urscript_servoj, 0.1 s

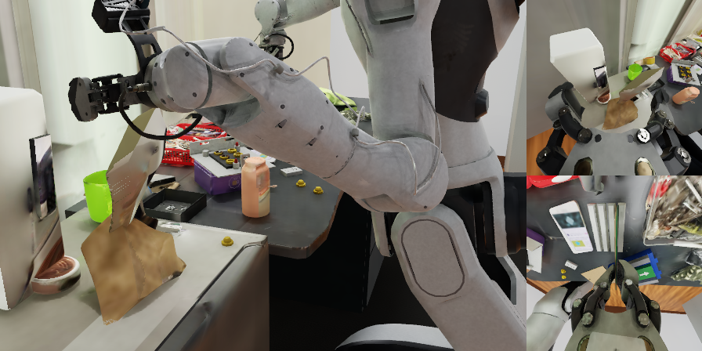R joints 11 -36 -23 -54 17 0 75, 478 -472 154, -1 8 -100, -3 -100 -8, 3. L joints 93 -73 -148 -118 12 -50 -76, 361 445 356, 89 -39 -25, -40 -92 -1, 120. Camera -169 1136 543, 36 -86 -35, -92 -39 -1
servoj([0.1864, -0.6309, -0.3945, -0.9342, 0.2926, -0.0040, 1.3073]) # right
rq_move(249) # right
servoj([1.6146, -1.2822, -2.5786, -2.0580, 0.2180, -0.8749, -1.3219]) # left
rq_move(0) # left

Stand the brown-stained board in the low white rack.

servoj([0.1632, -0.6431, -0.3857, -0.8747, 0.3176, -0.0571, 1.3138]) # right
rq_move(255) # right
